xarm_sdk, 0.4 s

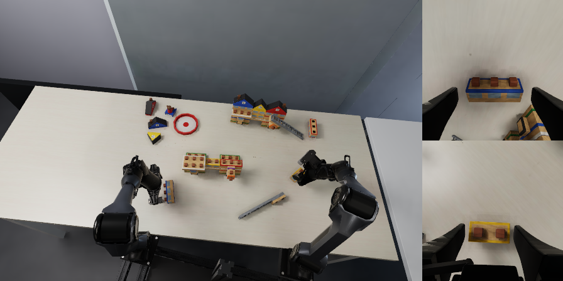R 367 -333 53, 35 37 -86, 71 -70 -2, 69. L 214 265 64, 7 -25 -97, 97 26 0, 97. Camera -120 43 1056, 51 3 -86, 10 -99 3
right.set_servo_cartesian([367.0, -333.1, 53.3, -179.0, -30.8, 44.9])
right.set_gripper_position(598)
left.set_servo_cartesian([214.2, 265.5, 64.1, -179.8, 15.2, 105.2])
left.set_gripper_position(849)

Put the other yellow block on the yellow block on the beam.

right.set_servo_cartesian([366.6, -334.3, 47.1, -180.1, -30.3, 46.0])
right.set_gripper_position(599)
left.set_servo_cartesian([214.1, 265.6, 64.1, -179.8, 15.1, 105.2])
left.set_gripper_position(847)
